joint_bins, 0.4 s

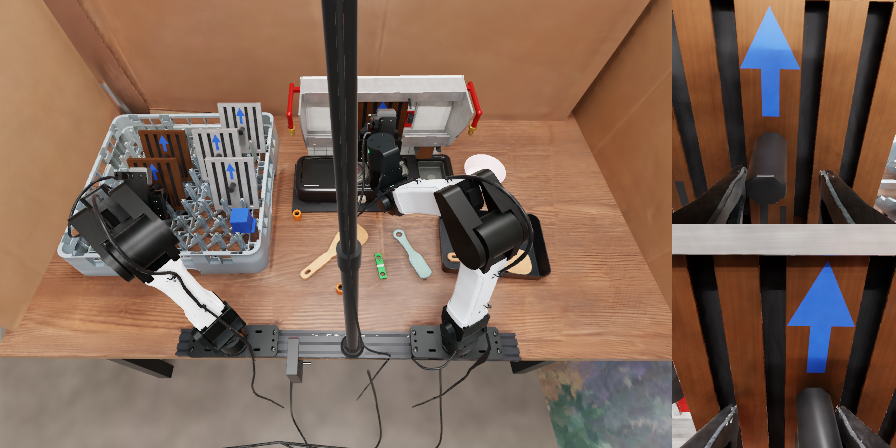R joints 29 103 52 39 29 5, 481 -78 227, 99 0 -12, 0 -100 1, 42. L joints 48 102 46 18 40 28, 362 492 110, 88 1 -47, 1 -100 1, 34. Camera -196 12 880, 52 1 -86, 1 -100 -1

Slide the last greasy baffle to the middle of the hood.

128 128 128 128 128 128 122 140 100 133 99 140 138 100
